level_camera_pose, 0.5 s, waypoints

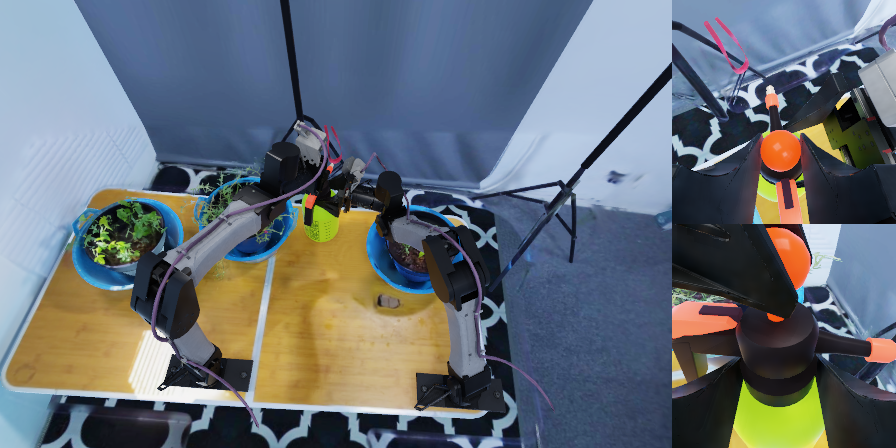R -32 801 589, -96 -4 29, 29 0 96, 59. L -33 719 594, 50 36 79, 85 -1 -53, 32. Camera 993, 1 85 52, 100 -1 0
R492700397404496529529500596059 L492680399550536579585499447032

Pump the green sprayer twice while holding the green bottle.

R492700397404496528528500596046 L491662398550537579584500446019
